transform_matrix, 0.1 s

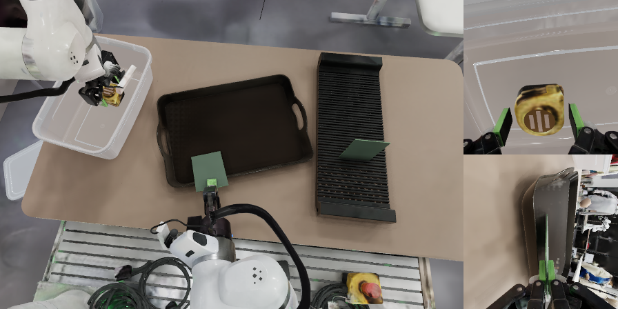R 351 71 180, 89 18 -42, 40 13 91, 2. L 600 404 154, 0 0 -100, -98 19 0, 77. Camera 162 -2 889, 36 4 -93, 11 -99 -1
right matrix: -0.215 0.404 0.889 0.351 0.976 0.132 0.176 0.071 -0.047 0.905 -0.423 0.180; gripper: 0.002
left matrix: -0.188 -0.982 -0.001 0.600 -0.982 0.188 0.004 0.404 -0.004 0.002 -1.000 0.154; gripper: 0.077

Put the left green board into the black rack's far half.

right matrix: -0.214 0.418 0.883 0.354 0.976 0.133 0.174 0.065 -0.044 0.899 -0.436 0.221; gripper: 0.000
left matrix: -0.188 -0.982 0.000 0.600 -0.982 0.188 0.003 0.404 -0.003 0.001 -1.000 0.163; gripper: 0.084
